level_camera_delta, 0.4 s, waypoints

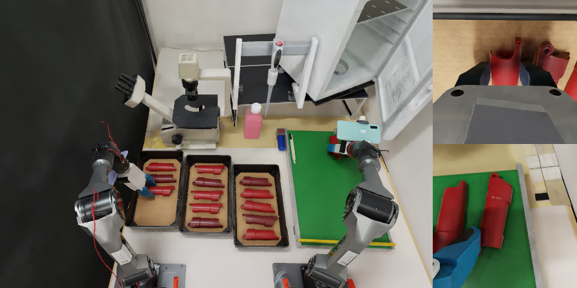R 495 944 592, 17 78 60, 98 -6 -20, 48. L -281 981 435, 24 97 1, 0 -1 100, 33. Camera 1007, -2 83 56, 100 2 0

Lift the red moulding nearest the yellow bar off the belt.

R495502501500499500486 L501500502501500501515
